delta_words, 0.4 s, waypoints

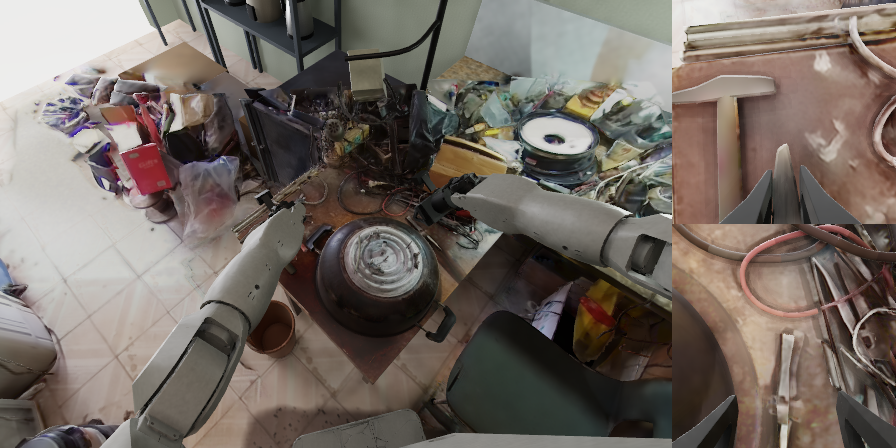R 246 832 556, -30 90 31, 76 3 65, 60. L -193 857 519, -31 87 38, 77 0 63, 17. Base. Head -12 58. Camera 915, -2 85 53, 100 2 0

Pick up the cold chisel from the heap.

R right 2 down 4 near 1 tipaway 0 close 21 L left 2 tipaway 0 close 17 B500500500
